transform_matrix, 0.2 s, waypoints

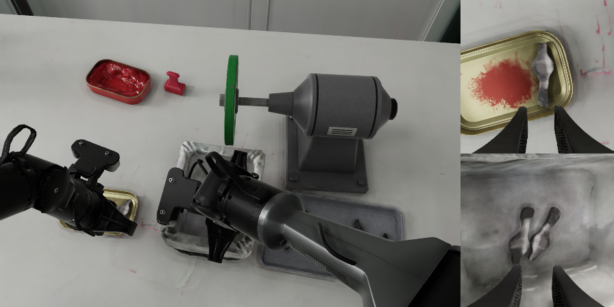R 297 -4 76, 34 2 -94, 93 -14 34, 23. L 269 202 54, 21 -8 -97, -30 -95 1, 21. Camera 1 -38 724, 53 6 -85, 10 -99 0
right matrix: 0.127 0.930 0.344 0.297 0.990 -0.143 0.019 -0.004 0.066 0.338 -0.939 0.076; gripper: 0.023
left matrix: 0.930 -0.298 0.215 0.269 -0.287 -0.955 -0.080 0.202 0.229 0.013 -0.973 0.054; gripper: 0.021

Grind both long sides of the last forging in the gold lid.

right matrix: 0.128 0.931 0.343 0.297 0.990 -0.142 0.017 -0.004 0.065 0.337 -0.939 0.076; gripper: 0.024
left matrix: 0.930 -0.298 0.216 0.269 -0.287 -0.955 -0.081 0.202 0.230 0.013 -0.973 0.054; gripper: 0.022
